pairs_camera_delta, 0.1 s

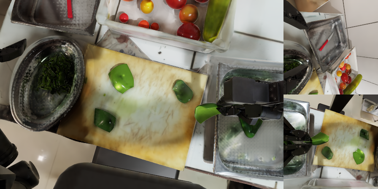R 220 32 631, -30 14 94, 8 -98 17, 6. L -367 -188 685, 50 -53 69, 80 59 -12, 103. Camera 770, 0 -19 -98

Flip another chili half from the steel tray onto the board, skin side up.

R: position x=-26 y=-2 z=-1 rotation rx=+8.3 ry=-2.3 rz=-3.1 grip=-2
